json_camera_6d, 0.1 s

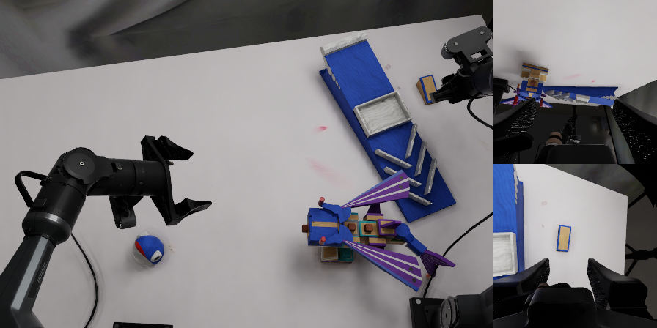R 439 -167 800, 12 -15 98, 92 -36 -17, 50. L -95 29 698, 70 5 71, -36 -84 41, 99. Camera 843, -10 -41 -91
{"right": {"position": [0.439, -0.167, 0.800], "rotation": [-0.375, -0.922, -0.094, 0.919, -0.357, -0.171], "gripper": 0.050}, "left": {"position": [-0.095, 0.029, 0.698], "rotation": [-0.617, 0.547, 0.566, -0.361, -0.835, 0.415], "gripper": 0.099}}

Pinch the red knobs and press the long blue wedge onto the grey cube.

{"right": {"position": [0.437, -0.176, 0.841], "rotation": [-0.325, -0.944, -0.060, 0.942, -0.318, -0.105], "gripper": 0.050}, "left": {"position": [-0.095, 0.029, 0.698], "rotation": [-0.617, 0.548, 0.565, -0.361, -0.835, 0.415], "gripper": 0.100}}
